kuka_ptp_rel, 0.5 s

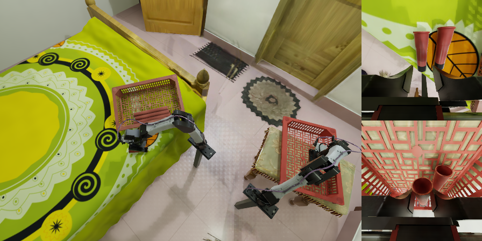R joints -12 124 105 -72 -1 -40, 378 -349 80, -1 1 -100, 48 -88 -1, 39. L joints 140 111 82 -36 2 3, -327 526 69, -30 28 -91, 69 72 0, 56. Camera -429 23 1220, 34 35 -87, 72 -70 0

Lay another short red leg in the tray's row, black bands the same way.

R: PTP_REL {A1 0.13, A2 1.54, A3 -5.47, A4 6.76, A5 0.24, A6 -0.02}
R: GRIP(0.5)
L: PTP_REL {A1 0.11, A2 6.34, A3 0.00, A4 3.06, A5 -0.27, A6 -0.07}
L: GRIP(55.8)
